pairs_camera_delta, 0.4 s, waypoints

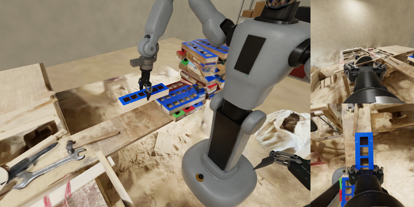R -67 -44 940, -9 81 58, -52 -53 67, 83. L 274 206 367, -94 35 -2, -24 -59 77, 102. Camera 1470, 0 -79 -61

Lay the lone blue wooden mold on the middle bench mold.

R: position x=+120 y=-33 z=+48 rotation rx=+0.0 ry=+0.1 rz=-0.4 grip=-41
